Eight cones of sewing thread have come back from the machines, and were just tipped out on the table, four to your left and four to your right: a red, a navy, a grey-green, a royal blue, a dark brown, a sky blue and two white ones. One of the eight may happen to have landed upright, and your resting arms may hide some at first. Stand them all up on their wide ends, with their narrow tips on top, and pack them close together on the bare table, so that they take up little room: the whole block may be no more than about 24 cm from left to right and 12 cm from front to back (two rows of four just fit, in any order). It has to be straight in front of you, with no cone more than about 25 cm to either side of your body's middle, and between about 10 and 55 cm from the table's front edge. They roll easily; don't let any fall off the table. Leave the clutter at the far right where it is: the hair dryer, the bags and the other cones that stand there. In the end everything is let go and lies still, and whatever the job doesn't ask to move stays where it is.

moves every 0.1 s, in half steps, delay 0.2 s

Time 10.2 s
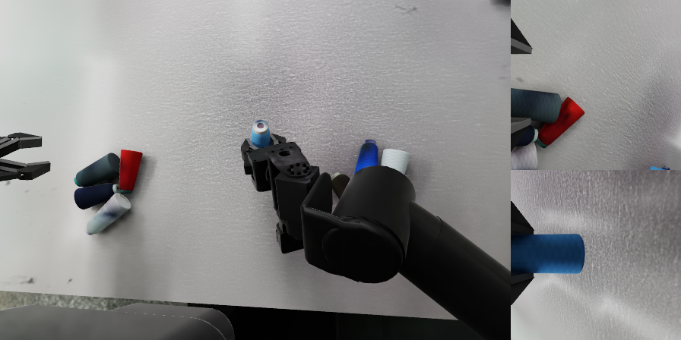C576 R477645287464573558407475473037e564596207 L364645285562574525553483417063e332582190

R465508509531480492490 L490510482491512504500
R466520513529480492490 L495512485489514504500
R471530520521486494490 L502516489491510504500
R478530521513492495490 L505514495494506501500
R482526522510494498490 L505512497496504501500
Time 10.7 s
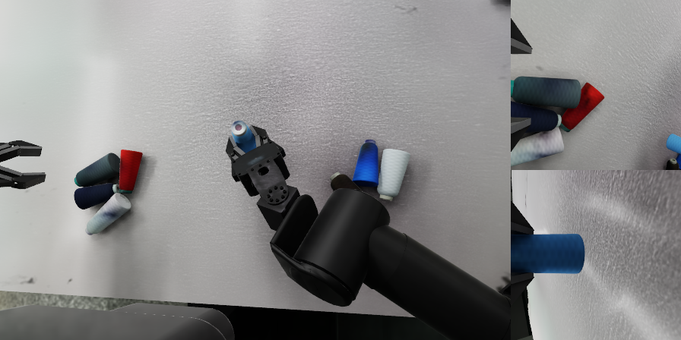C576 R469647291458558570412494453037e561599207 L361647280562578512544478413063e329578193

R485522517508496498490 L504508499
R489518514506496499490 L504506499498504500500
R490512510 L502506500
R494508509 L502504500
R493506507502500500490 L502504500
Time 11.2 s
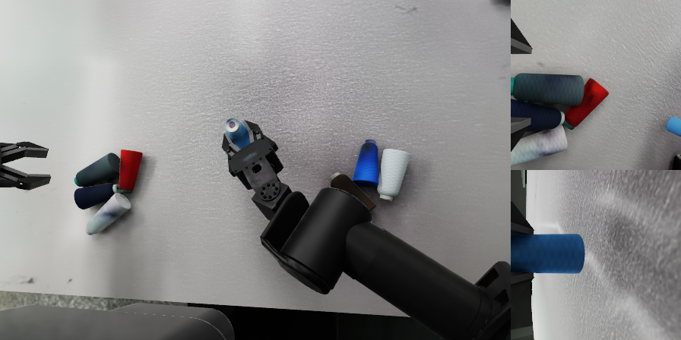C576 R466653295456553572414499448037e557603209 L362650280562578508541476412063e328577195

R493506507 L502504500
R493508507 L502504500
R495506507
R495506507 L500504500
R495504505
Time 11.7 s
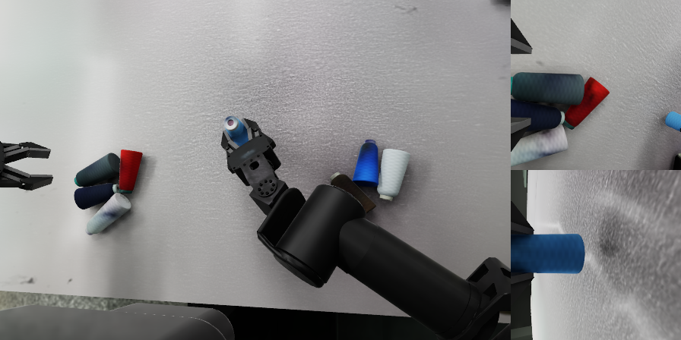C576 R464655297456553573414500448037e556604210 L363650280562578507541476412063e328577196

R496500503
hold
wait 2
R494510509 L516512499500502500500
R489520516 L530522496500506500500
R493522514 L544538497498508500500
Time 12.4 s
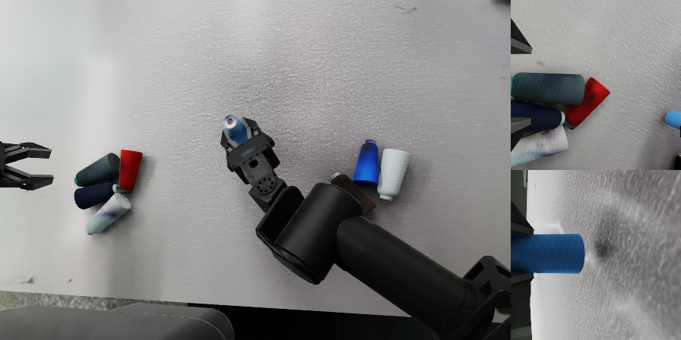C576 R464656298456553573414500448037e555605210 L363651280562578507541476412063e328578196

R495516507 L547548501500506500500
R498512502 L541542500
R498510502 L529538502
R498508502 L520536508
R498504502 L514528507
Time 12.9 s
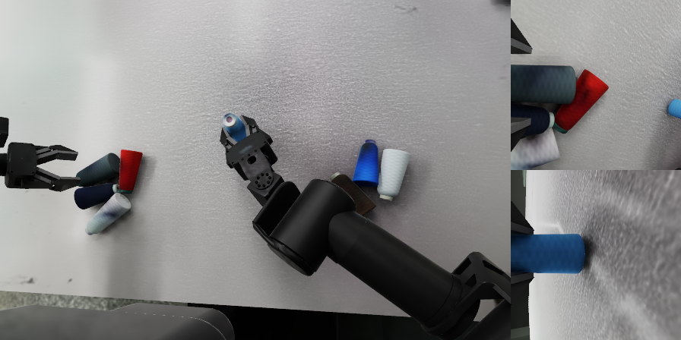C576 R463660301456553573414500448037e552607211 L372661280562579505538476410063e328580201

L511522506
L511520506
L509516504
L509512504
L507512503
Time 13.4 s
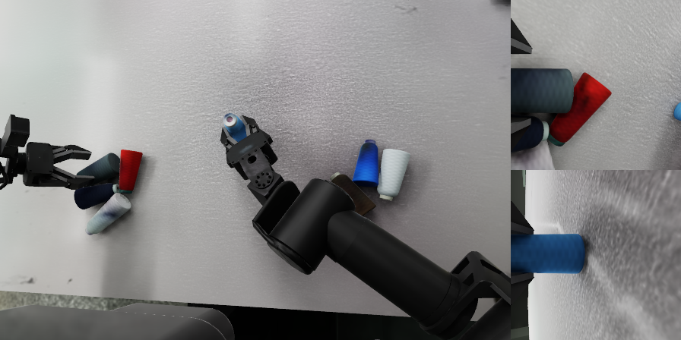C576 R462661301456553573414500448037e552607212 L375667282561579505537476410063e329584204

L507512503
L505508503
L505508503
L507508503
L506508501
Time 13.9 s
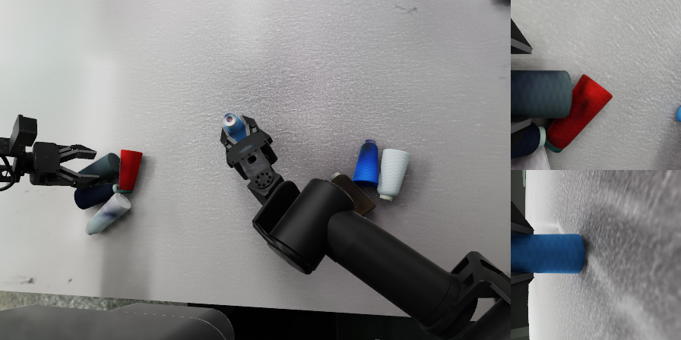C576 R462661301456553573414500448037e552607212 L376670282561579505537476410063e330586205

R500502500500500500518 L504504501500500500460
R500502500500500500518 L502504500500500500460
R500502500500500500516 L500502500500500500460
R500500498500500500505 L500502500500500500460
R500500498 L500500500500500500460
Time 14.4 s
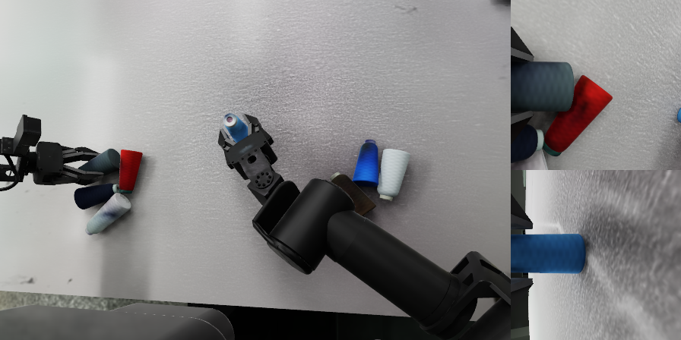C576 R462661301456553573414500448051e552607212 L377671283561579505537476410047e331587206

R502502500 L502500500500500498460
R502502500
hold
hold
hold
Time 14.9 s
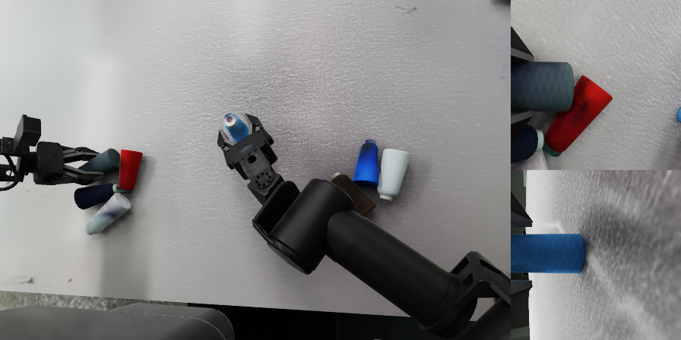C576 R462661301456553573414500448053e552607211 L377671283562578505537476410047e331587205

R504488491 L500490500
R509476484 L500478500
R520450469 L498446500
R530428455496502501500 L498422502502502502490
R532428455492502500500 L501404504515510505490
R531436461488504500500 L502398502528516507490
R526462477488504500500 L506418501532520508490
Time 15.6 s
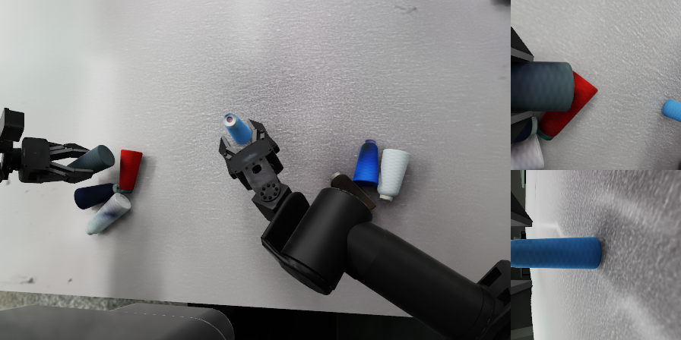C576 R467650294456555572414498449053e559601209 L377660283562578505536478410047e328582203

R520482488488504500500 L508440500533518510490
R521496494486506501500 L512468500535518509490
R524498495488506500500 L515484501534520508490
R529500492487506498500 L518498500532520508490
R531502490485506499500 L521500502533518510490
